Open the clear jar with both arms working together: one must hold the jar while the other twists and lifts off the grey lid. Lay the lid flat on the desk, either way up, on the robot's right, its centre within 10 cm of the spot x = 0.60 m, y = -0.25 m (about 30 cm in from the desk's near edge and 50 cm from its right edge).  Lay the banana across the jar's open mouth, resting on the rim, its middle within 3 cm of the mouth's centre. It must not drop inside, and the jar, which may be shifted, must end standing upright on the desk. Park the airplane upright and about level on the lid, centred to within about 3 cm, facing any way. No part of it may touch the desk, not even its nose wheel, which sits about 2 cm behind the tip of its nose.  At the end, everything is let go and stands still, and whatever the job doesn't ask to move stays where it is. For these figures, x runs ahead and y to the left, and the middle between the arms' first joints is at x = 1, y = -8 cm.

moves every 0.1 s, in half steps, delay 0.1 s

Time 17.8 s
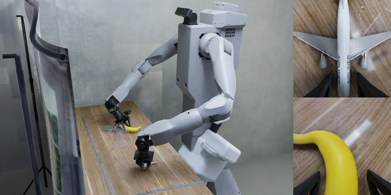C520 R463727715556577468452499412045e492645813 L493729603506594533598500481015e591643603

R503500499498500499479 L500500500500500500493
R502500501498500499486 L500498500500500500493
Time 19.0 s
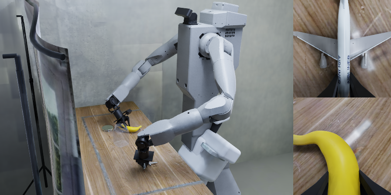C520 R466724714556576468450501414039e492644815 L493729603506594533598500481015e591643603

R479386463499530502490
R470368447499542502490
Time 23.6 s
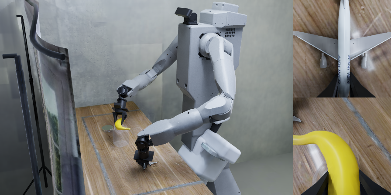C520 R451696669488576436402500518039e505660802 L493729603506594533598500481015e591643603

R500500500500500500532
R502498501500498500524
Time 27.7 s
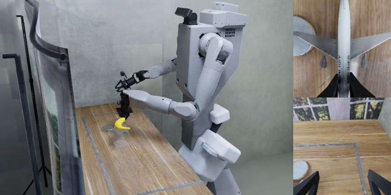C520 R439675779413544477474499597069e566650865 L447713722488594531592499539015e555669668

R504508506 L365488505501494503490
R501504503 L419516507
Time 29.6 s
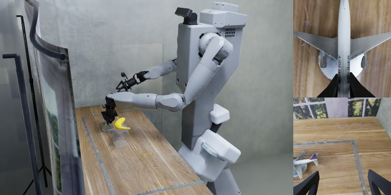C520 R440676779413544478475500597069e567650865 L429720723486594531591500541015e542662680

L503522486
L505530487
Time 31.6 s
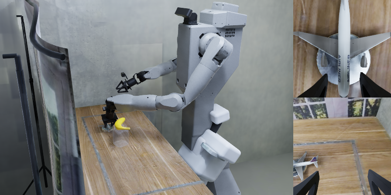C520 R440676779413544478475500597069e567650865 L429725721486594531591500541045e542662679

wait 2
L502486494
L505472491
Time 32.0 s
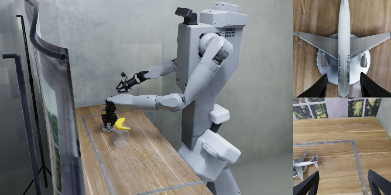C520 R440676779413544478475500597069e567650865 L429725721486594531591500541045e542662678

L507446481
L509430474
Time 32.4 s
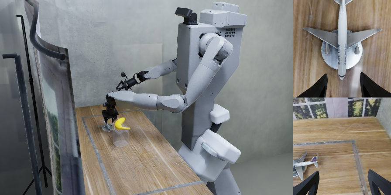C520 R440676779413544478475500597069e567650865 L431711717485593532591500542045e544663672

L549438505513490507500
L563474520516486508500
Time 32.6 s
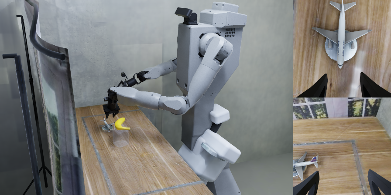C520 R440676779413544478475500597069e567650865 L435700718478591536588502547045e550666668

L570498531519484507500
L575508535517486506500e596556547
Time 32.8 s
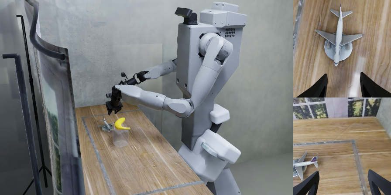C520 R440676779413544478475500597069e567650865 L440699719475588540586502551045e556670669

L566502536516488508500e593550561
L561494537518486510500e593544567
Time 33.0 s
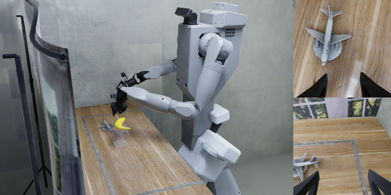C520 R440676779413544478475500597069e567650865 L446701720471586541583501555045e565675673

L562488547519486511500
L562492545518486509500
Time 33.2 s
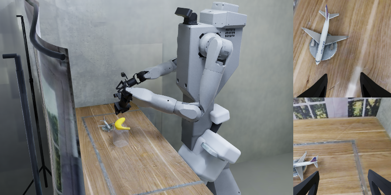C520 R440676779413544478475500597069e567650865 L450698724465582545580502559045e573678679

L563498539516488508500
L558498535516488510500e588518576
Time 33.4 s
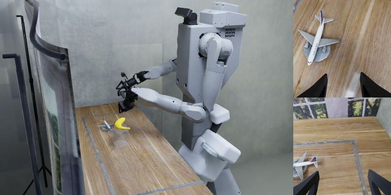C520 R440676779413544478475500597069e567650865 L457698727459578548577501564045e584682685

L548494532514488509500e581512577
L545494535514490509500
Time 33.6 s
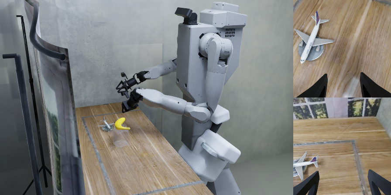C520 R440676779413544478475500597069e567650865 L460697728455575548574501567045e589682690

Re499498502 L529496525509496505500e542504525
L520500516506498502500
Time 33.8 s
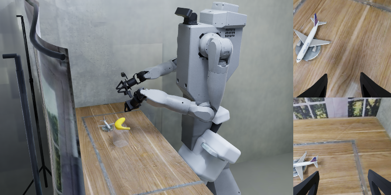C520 R440676779413544478475500597069e567650865 L464697732453572551573500568045e594683694

L511494506503496503500
L508498503
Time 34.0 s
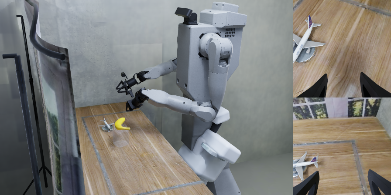C520 R440676779413544477475500597069e567650865 L464696732451571550572501569045e596683695

L508502507
L502498505
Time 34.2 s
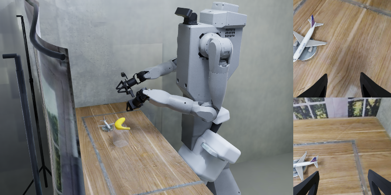C520 R440676779413544477475500597069e567650865 L466696732451571550572500570045e597683696

L501498504
L501498504
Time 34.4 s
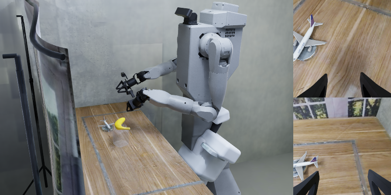C520 R440676779413544477475500597069e567650865 L466696732451571550572500570045e597683696

L501498504
hold
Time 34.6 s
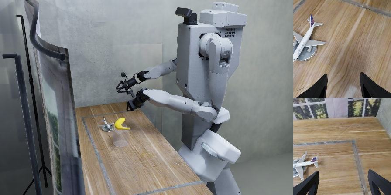C520 R440676779413544477475500597069e567650865 L465696733451571550572500570045e597683696

hold
hold
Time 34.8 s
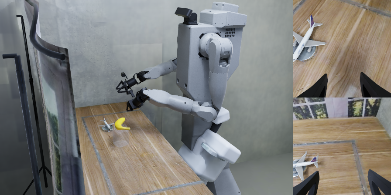C520 R440676779413544477475500597069e567650865 L465696733451571551572500570045e597683696

hold
hold
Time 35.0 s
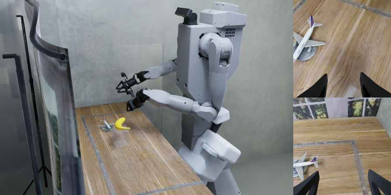C520 R440676779413544477475500597069e567650865 L465696733451571551572500570045e597683696

hold
hold
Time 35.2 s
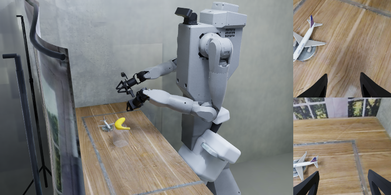C520 R440676779413544477475500597069e567650865 L465696733451571551572500570045e597683696

hold
hold
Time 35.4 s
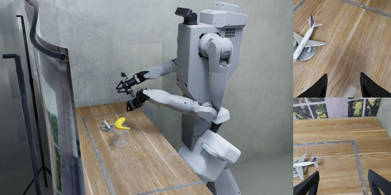C520 R440676779413544477475500597069e567650865 L465696733451571551572500570045e597683696

done
